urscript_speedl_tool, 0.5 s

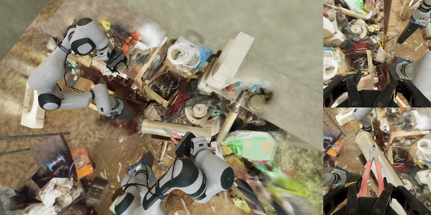R 104 776 -86, -32 92 24, 63 1 78, 59. L -277 875 399, 26 93 -26, -71 0 -70, 72. Camera 1394, 0 99 14, 100 0 0

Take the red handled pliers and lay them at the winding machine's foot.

speedl(in_tool([0.064, 0.011, 0.026, 0.00, 0.00, 0.00]), a=5) # right
rq_move(202) # right
speedl(in_tool([0.115, 0.009, -0.026, 0.01, 0.14, -0.03]), a=5) # left
rq_move(50) # left
